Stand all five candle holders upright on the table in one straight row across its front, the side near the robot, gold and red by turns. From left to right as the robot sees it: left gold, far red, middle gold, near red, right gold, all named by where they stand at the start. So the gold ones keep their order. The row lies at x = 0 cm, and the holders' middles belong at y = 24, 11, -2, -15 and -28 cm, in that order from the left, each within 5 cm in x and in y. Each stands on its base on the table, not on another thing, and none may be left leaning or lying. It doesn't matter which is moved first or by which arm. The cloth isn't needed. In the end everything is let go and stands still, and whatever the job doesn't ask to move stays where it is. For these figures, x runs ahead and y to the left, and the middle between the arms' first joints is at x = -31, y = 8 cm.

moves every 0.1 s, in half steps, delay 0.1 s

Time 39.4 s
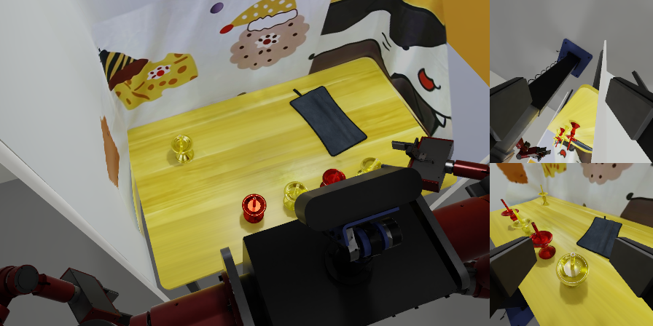C562 R600755391421544543548501587078e654757302 L420768285545589491434540564078e371693228

L519514449476478496500e508490482
L515510463482484496500e506492487
L508504477491490497500e503494491
L503502492e501498496
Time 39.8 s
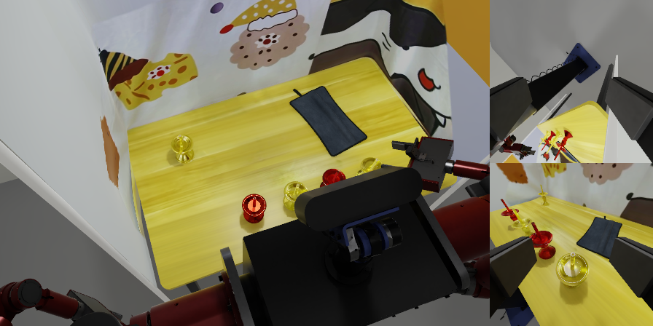C562 R600755391421544543548501587078e654757302 L423771276550585485428551546078e373692224

hold
hold
hold
hold
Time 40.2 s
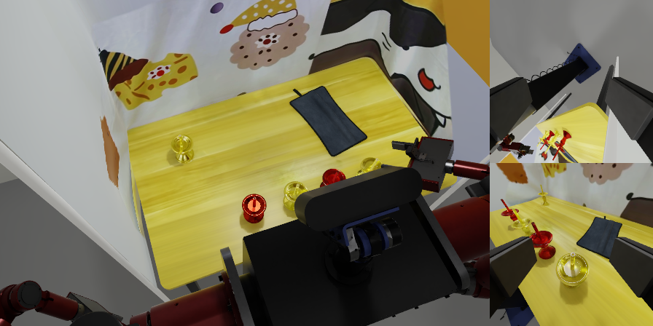C562 R600755391421544543548501587078e654757302 L424771275551585485427552545078e373691223

L502500501e499500504
L509504505498498499500e495500509
L518510508496496499500e492502518
L528516511497494497500e490502524
L540520513496490494500e489504528
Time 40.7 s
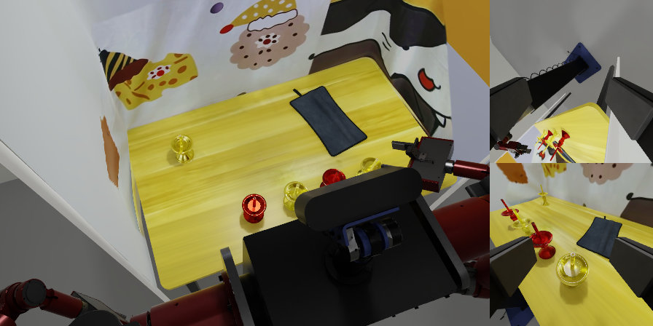C562 R600755391421544543548501587078e654757302 L426772277552584486426553542078e372692226

L555522512493488489500e487512533
L569524515492486487500e487520538
L579524516491482484500e491528539
L594520515490478480500e495538534
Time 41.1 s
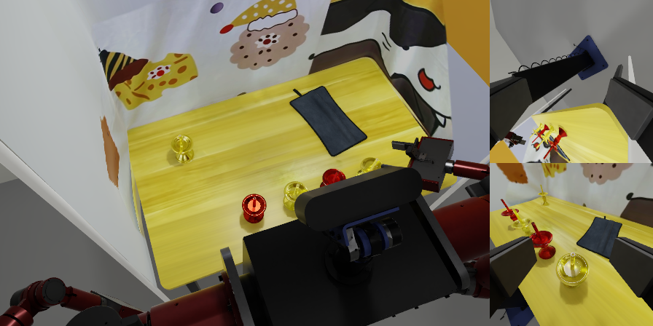C562 R600755391421544543548501587078e654757302 L439777281560579489426560531078e369695233

L610516512487472477500e501552530
L621510511484470471500e509562524
L623502512481466468500e515568518
L622492514477462467500e523570506
